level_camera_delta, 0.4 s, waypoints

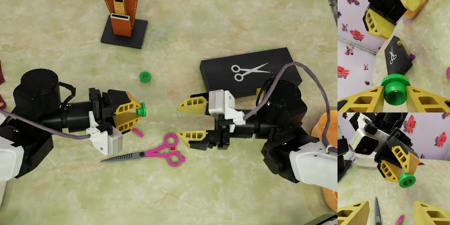R 47 534 231, -99 9 7, 6 -10 99, 45. L -48 548 259, 95 22 24, -6 83 -55, 22. Camera 707, 3 91 42, 100 -4 0

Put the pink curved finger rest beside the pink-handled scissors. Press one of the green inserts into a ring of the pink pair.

R504482492508495507501 L530468470534532479478
